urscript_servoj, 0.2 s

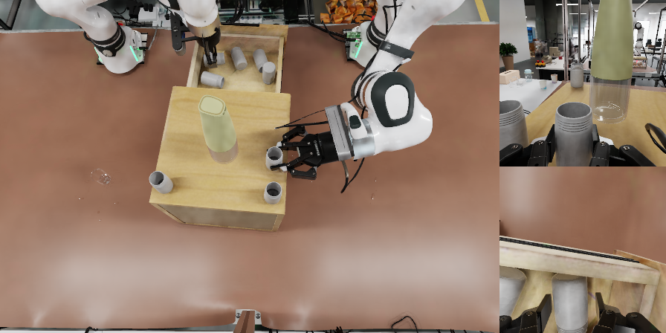R joints 25 -10 35 -132 17 117 135, 184 -101 245, -19 -2 -98, -97 -12 19, 54. L joints -11 16 -14 -111 -99 125 126, 595 80 371, 16 -97 -17, -99 -16 0, 41. Camera 854 37 1046, -34 -2 -94, 0 100 -2
servoj([0.4420, -0.1793, 0.6132, -2.3091, 0.2943, 2.0471, 2.3580]) # right
rq_move(101) # right
servoj([-0.1926, 0.2766, -0.2380, -1.9372, -1.7261, 2.1766, 2.1960]) # left
rq_move(139) # left

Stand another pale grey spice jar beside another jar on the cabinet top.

servoj([0.4395, -0.1295, 0.6256, -2.3018, 0.2663, 2.0821, 2.3441]) # right
rq_move(100) # right
servoj([-0.1913, 0.2797, -0.2384, -1.9503, -1.7326, 2.1734, 2.2091]) # left
rq_move(252) # left
